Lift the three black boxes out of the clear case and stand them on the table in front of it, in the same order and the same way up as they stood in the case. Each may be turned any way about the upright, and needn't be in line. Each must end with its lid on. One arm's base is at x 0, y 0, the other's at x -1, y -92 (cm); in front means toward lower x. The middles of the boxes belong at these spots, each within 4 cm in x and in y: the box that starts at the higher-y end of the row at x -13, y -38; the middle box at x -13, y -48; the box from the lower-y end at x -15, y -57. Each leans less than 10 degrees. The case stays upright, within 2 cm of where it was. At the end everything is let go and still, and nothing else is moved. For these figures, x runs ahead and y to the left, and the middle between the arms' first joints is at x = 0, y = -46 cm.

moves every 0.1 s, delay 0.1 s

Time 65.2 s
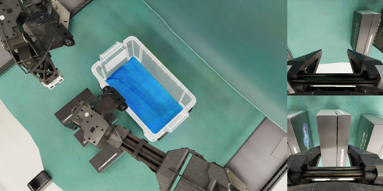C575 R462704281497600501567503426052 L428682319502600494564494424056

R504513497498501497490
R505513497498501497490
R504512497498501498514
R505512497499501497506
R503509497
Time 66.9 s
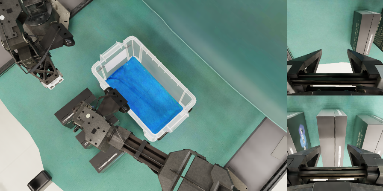C575 R463703280498600500566501425056 L428682319502600494564494424056

R511442491502499503500
R515457487502500503500
R517470487502500503500
R512484491
R505490496
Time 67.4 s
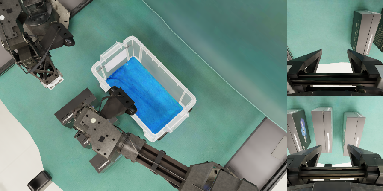C575 R469684274497600501567502426056 L428682319502600494564494424056

R501493499
R500493501
R500493501
R500492501
R500495501
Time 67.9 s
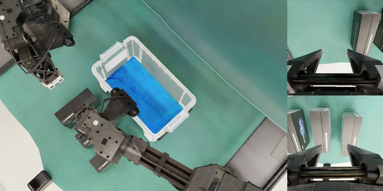C575 R470683274497600501567503426056 L428682319502600494564494424056

R500497501
hold
hold
hold
hold
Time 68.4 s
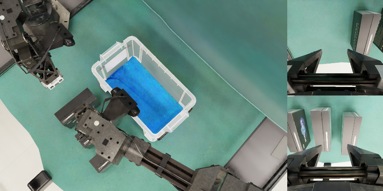C575 R470682274496600502567504426056 L428682319502600494564494424056

hold
hold
hold
hold
hold
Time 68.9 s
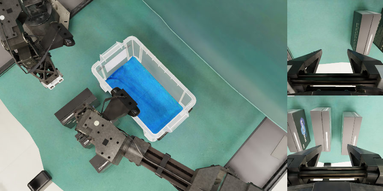C575 R470682274496600502567504426056 L428682319502600494564494424056

hold
hold
hold
hold
hold
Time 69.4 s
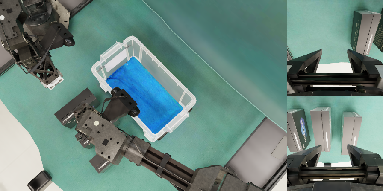C575 R470682274496600502567504426056 L428682319502600494564494424056

done
